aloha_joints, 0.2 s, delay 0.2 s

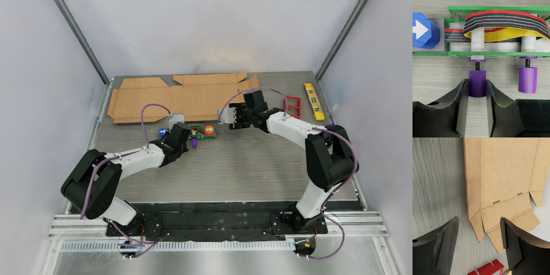R joints 24 103 67 -10 -10 -73, 439 -113 93, 56 44 -71, 78 3 63, 54. L joints -36 89 43 -3 -28 -27, 327 151 45, 73 4 -68, 4 -100 -1, 22. Camera -112 24 853, 50 1 -87, -1 -100 -2
[-0.633, 1.549, 0.748, -0.060, -0.486, -0.469, 0.24, 0.412, 1.792, 1.175, -0.176, -0.173, -1.274, 0.58]

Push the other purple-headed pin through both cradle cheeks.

[-0.618, 1.574, 0.762, -0.045, -0.468, -0.456, 0.21, 0.412, 1.792, 1.175, -0.176, -0.173, -1.274, 0.56]
